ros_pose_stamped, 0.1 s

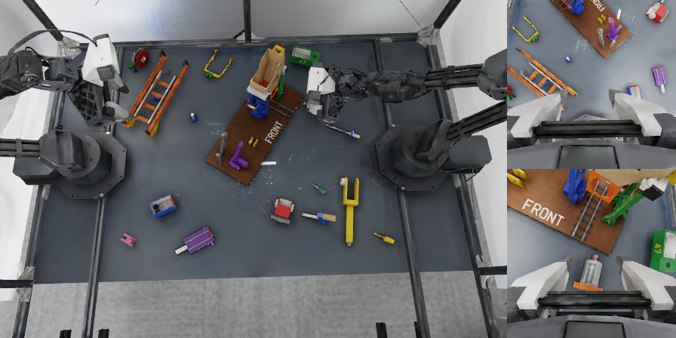R 167 -180 91, 29 54 -79, 96 -12 27, 61. L 50 272 299, 12 -48 -87, -97 -25 0, 62. Camera -319 -13 968, 30 1 -95, -2 -100 -1
right_pose: {position: {x: 0.1672, y: -0.1798, z: 0.0912}, orientation: {x: -0.683, y: -0.655, z: -0.308, w: 0.101}}
right_gripper: {position: 0.0615}
left_pose: {position: {x: 0.0502, y: 0.2719, z: 0.2987}, orientation: {x: 0.764, y: -0.592, z: 0.203, w: 0.159}}
left_gripper: {position: 0.0617}

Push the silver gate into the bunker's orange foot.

right_pose: {position: {x: 0.1635, y: -0.1986, z: 0.0932}, orientation: {x: -0.731, y: -0.628, z: -0.249, w: 0.093}}
right_gripper: {position: 0.0621}
left_pose: {position: {x: 0.0502, y: 0.2719, z: 0.2987}, orientation: {x: 0.764, y: -0.592, z: 0.202, w: 0.159}}
left_gripper: {position: 0.0622}
